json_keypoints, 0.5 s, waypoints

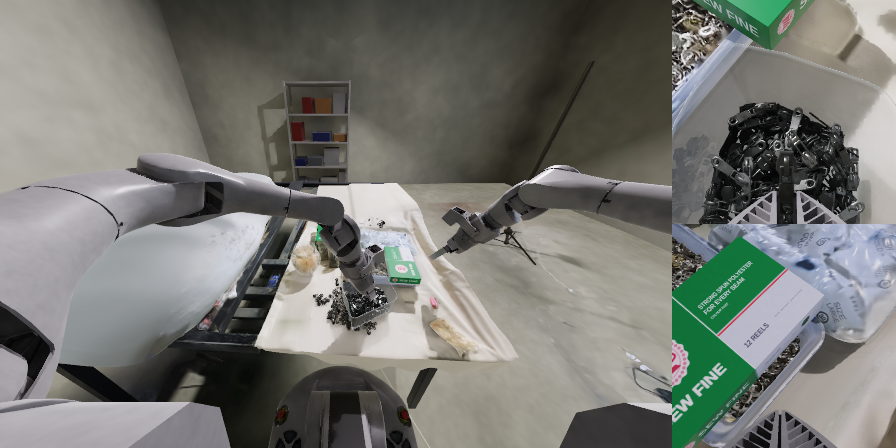R 453 -350 145, 39 29 -87, 59 -81 -1, 0. L 332 -93 66, 20 -32 -92, -85 -53 0, 8. Base. Camera -119 25 621, 87 0 -50, 0 -100 0
{"right": {"points": [406.8, -384.8, 250.1, 447.6, -342.0, 145.2, 459.3, -358.2, 145.1]}, "left": {"points": [307.7, -54.4, 176.6, 320.0, -100.4, 65.6, 343.7, -85.8, 65.6]}, "base": [0.0, 0.0, 0.000]}

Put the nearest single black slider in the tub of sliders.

{"right": {"points": [406.9, -384.8, 250.1, 447.6, -342.0, 145.2, 459.4, -358.2, 145.0]}, "left": {"points": [306.5, -57.0, 171.8, 321.9, -101.5, 61.0, 338.9, -91.0, 61.0]}, "base": [-0.1, 0.1, -0.001]}
